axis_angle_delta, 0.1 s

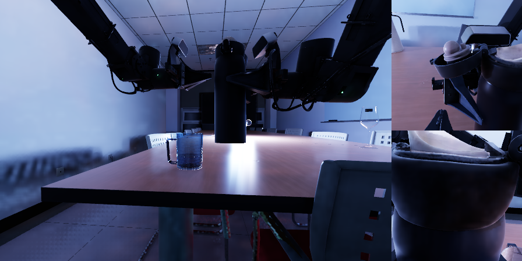R 331 -70 208, -4 100 3, 100 4 -3, 67. L 417 -22 249, -19 -98 0, -98 19 1, 0. Camera -63 -7 118, 100 2 -2, 2 -100 0

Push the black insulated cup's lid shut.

right position: 0.4 0.0 0.2; rotation: 0.35 -0.42 -0.84 1.3; gripper: 2.6
left position: -0.1 0.0 -0.1; rotation: 0.27 0.95 -0.13 0.9
